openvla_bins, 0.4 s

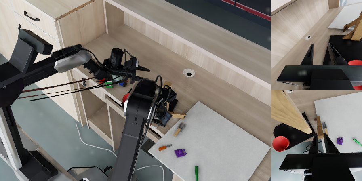R 134 95 1155, 56 14 82, 61 60 -52, 18. L 56 -76 1323, 97 16 18, -8 93 -37, 42. Camera 1073, 0 -66 -75

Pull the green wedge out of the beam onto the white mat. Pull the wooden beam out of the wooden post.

126 126 130 128 128 128 0 128 128 128 128 128 128 101
